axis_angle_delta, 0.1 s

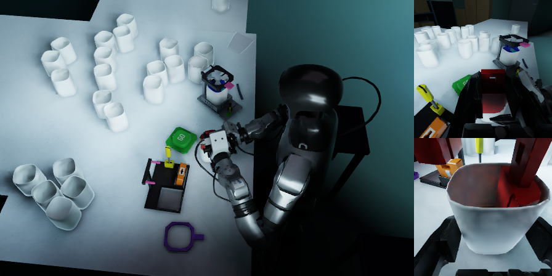R 277 -33 39, 77 56 -31, 59 -81 0, 72. L 270 9 182, 61 -77 -16, -78 -62 2, 28. Camera 58 608 1090, 20 -53 -83, -94 -35 0

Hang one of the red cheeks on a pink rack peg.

right position: 0.0 0.0 0.0; rotation: -0.55 0.60 -0.58 0.1; gripper: 5.9
left position: 1.7 6.3 2.6; rotation: -0.41 -0.27 0.87 13.5; gripper: 1.6
